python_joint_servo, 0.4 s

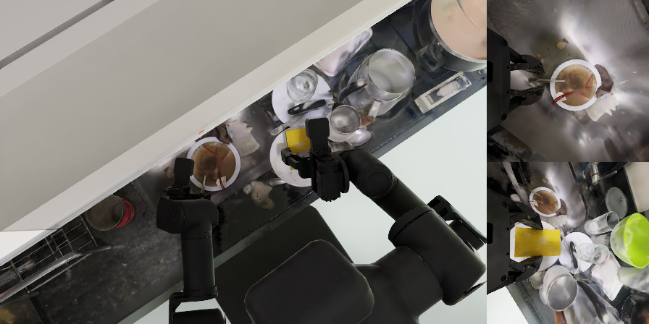R joints 20 -23 1 -140 -94 48 -88, 304 -237 243, 42 -16 -89, -42 -91 -4, 65. L joints -13 3 -29 -87 -41 75 -56, 373 80 52, 8 -25 -97, -66 -74 13, 29. Camera 221 7 1348, 12 -8 -99, -55 -84 0
right.servo_j([0.356, -0.395, 0.015, -2.435, -1.645, 0.836, -1.541])
right.gripper.move(0.065)
left.servo_j([-0.219, 0.053, -0.504, -1.520, -0.721, 1.304, -0.986])
left.gripper.move(0.029)

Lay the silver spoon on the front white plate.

right.servo_j([0.356, -0.423, 0.031, -2.436, -1.648, 0.806, -1.538])
right.gripper.move(0.055)
left.servo_j([-0.248, 0.051, -0.508, -1.425, -0.564, 1.252, -0.840])
left.gripper.move(0.026)
